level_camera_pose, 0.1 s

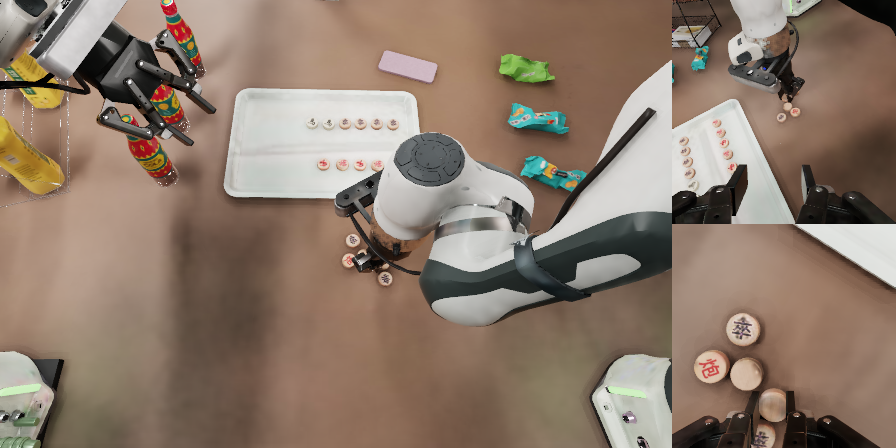R 102 687 231, -1 100 0, 86 0 51, 24. L -178 422 335, 64 74 -19, -47 18 -87, 49. Camera 700, 2 91 41, 100 -2 0
R525672308499600500586500551024 L455606334564574481453518413049

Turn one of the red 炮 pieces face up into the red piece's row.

R527668307499600499586502551000 L463602341578560482469511405050
